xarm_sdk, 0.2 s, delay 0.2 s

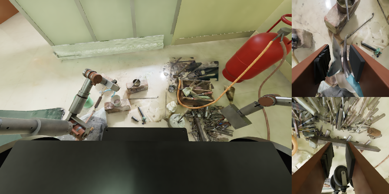R 330 -574 217, -16 19 -97, -95 -31 9, 20. L 612 250 251, 27 -30 -92, -60 -80 9, 30. Base. Camera 154 -1 930, 48 0 -88, 1 -100 1
right.set_servo_cartesian([329.8, -573.9, 216.5, 174.6, 13.4, -73.4])
right.set_gripper_position(239)
left.set_servo_cartesian([611.6, 249.6, 250.8, 174.6, -22.9, -34.6])
left.set_gripper_position(353)
base.move(0.0, 0.0, 0.0)

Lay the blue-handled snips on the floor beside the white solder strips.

right.set_servo_cartesian([329.9, -574.0, 216.5, 174.7, 13.3, -73.4])
right.set_gripper_position(228)
left.set_servo_cartesian([611.7, 249.5, 250.8, 174.6, -22.9, -34.6])
left.set_gripper_position(0)
base.move(-0.6, -11.7, -2.2)
